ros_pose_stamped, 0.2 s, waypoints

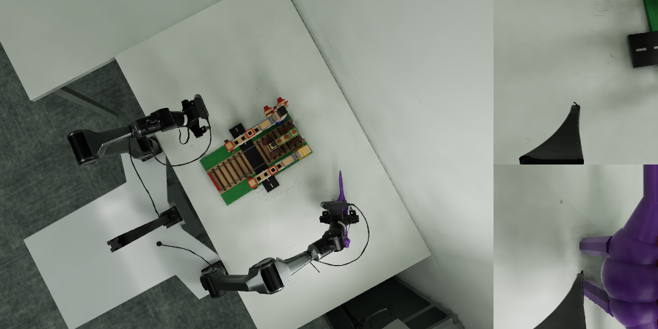R 569 -302 62, 49 16 -86, 83 -37 41, 73. L 259 275 133, 49 -4 -87, -9 -100 0, 77. Camera 294 -5 1331, 2 4 -100, 88 -47 0
right_pose: {position: {x: 0.5694, y: -0.3021, z: 0.0622}, orientation: {x: 0.789, y: 0.554, z: 0.253, w: 0.080}}
right_gripper: {position: 0.0734}
left_pose: {position: {x: 0.2589, y: 0.2748, z: 0.1328}, orientation: {x: 0.967, y: -0.045, z: 0.252, w: 0.010}}
left_gripper: {position: 0.0774}

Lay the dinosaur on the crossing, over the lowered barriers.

right_pose: {position: {x: 0.5771, y: -0.2962, z: 0.0576}, orientation: {x: 0.784, y: 0.558, z: 0.260, w: 0.082}}
right_gripper: {position: 0.0728}
left_pose: {position: {x: 0.2565, y: 0.2749, z: 0.1360}, orientation: {x: 0.966, y: -0.045, z: 0.255, w: 0.011}}
left_gripper: {position: 0.0777}
